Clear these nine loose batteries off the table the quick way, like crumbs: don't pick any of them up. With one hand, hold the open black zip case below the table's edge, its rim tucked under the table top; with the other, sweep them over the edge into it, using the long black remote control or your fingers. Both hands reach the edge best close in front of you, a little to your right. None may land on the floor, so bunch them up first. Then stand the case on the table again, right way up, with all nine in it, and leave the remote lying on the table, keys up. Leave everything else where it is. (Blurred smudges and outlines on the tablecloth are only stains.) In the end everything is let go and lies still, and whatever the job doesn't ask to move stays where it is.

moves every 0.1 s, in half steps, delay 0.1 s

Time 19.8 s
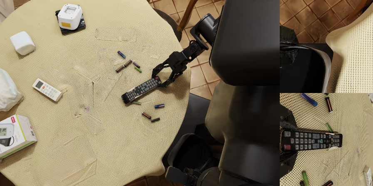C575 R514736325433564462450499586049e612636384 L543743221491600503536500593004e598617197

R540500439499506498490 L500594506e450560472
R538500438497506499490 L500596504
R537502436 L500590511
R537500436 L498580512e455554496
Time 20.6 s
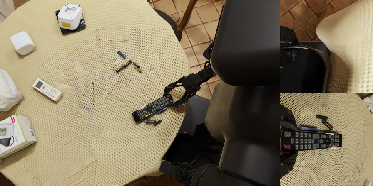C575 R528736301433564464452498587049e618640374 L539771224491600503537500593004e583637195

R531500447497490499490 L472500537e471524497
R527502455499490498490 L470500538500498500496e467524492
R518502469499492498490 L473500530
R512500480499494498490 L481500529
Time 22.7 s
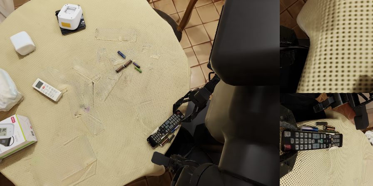C575 R539736282445565448431500572049e617642372 L533769232492600503536500593004e576642192

R521498466499472503490
R515502479501478502490
R508502488502486499490 Le489500487
Le489500487
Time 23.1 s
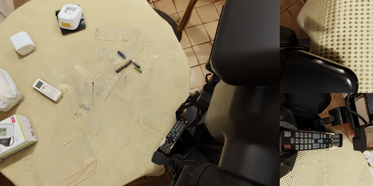C575 R543736275455565438419500559049e613644374 L533769233492600503536500593004e575642192

hold
hold
hold
hold
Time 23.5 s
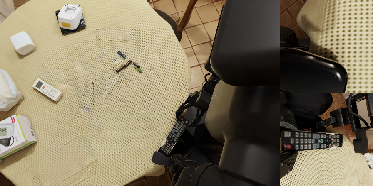C575 R544736275456565438418500558049e613644374 L533769233492600503536500593004e574642191

hold
hold
hold
hold
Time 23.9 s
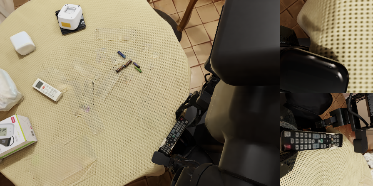C575 R543736275456565438418500558049e613644374 L533769233492600503536500593004e574642191

R490500508
R482500516500502500490
R458496536501506502490
R440494549501506502490
R424492573501508502490
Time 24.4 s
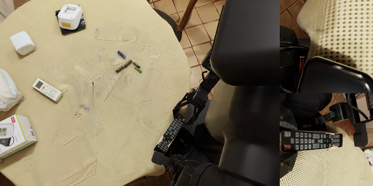C575 R539736279455565438419500559049e611643376 L533769233492600503536500593004e574642191

R416490587501512502490
R421484611501516502490
R430480622501518502490
R438482636503520503490
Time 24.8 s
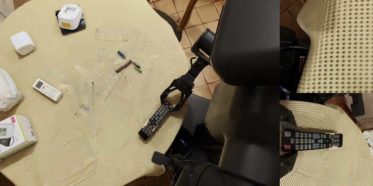C575 R524733297450564442425501566049e608640382 L533769233492600503536500593004e574642191

R441480635503522501490
R447488637503520501490
R447492639503518501490
R449500643504516499490
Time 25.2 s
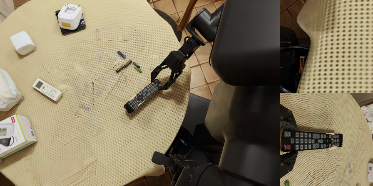C575 R511729327441564451437501578049e607632390 L533769233492600503536500593004e574642191

R444500642504514500490
R444500642503516503490e491492510
R444498642503516501490e490500506
R446500642503516501490
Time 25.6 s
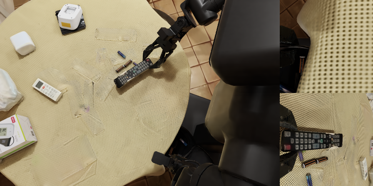C575 R502729351437565457444501583049e605629394 L533769233492600503536500593004e574642191

R441498639501516502490
R440498637501516502490
R440494636503516503490
R450498612501514504490
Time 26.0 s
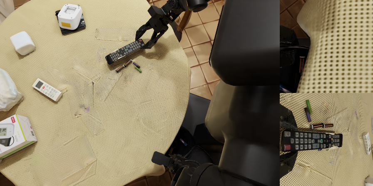C575 R491730381433565464453501588049e600631394 L533769233492600503536500593004e574642191

R456502590501510504490
R475526544501506502490
R489542511
R513532463498506501490
